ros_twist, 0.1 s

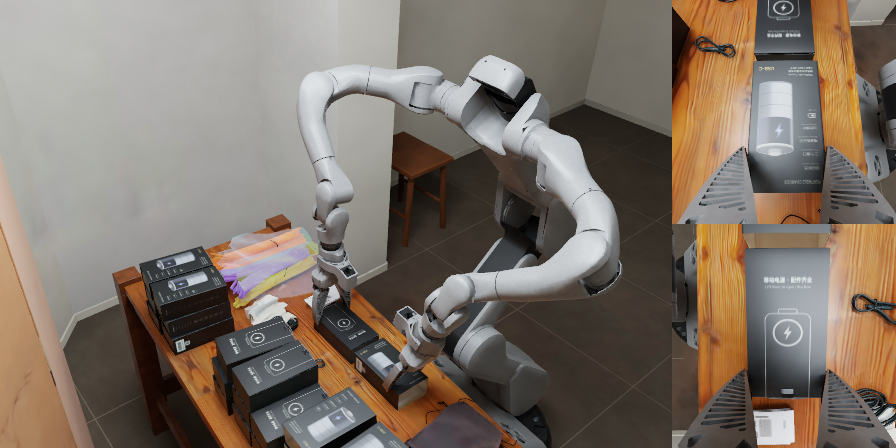R 374 -182 55, 0 0 -100, 100 4 0, 99. L 363 129 62, 1 -34 -94, -100 -4 0, 102. Base. Head 0 49. Camera 1180 1017 1353, -47 -68 -56, -83 56 0

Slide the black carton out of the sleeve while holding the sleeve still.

right_twist: {linear: {x: 0.002, y: -0.010, z: 0.005}, angular: {x: 0.00, y: 0.00, z: 0.00}}
right_gripper: {position: 0.094}
left_twist: {linear: {x: 0.000, y: 0.000, z: 0.000}, angular: {x: 0.00, y: 0.00, z: 0.00}}
left_gripper: {position: 0.099}
cmd_vel: {linear: {x: 0.000, y: 0.000}, angular: {z: 0.00}}
head: {pan: 0.00, tilt: 0.00}
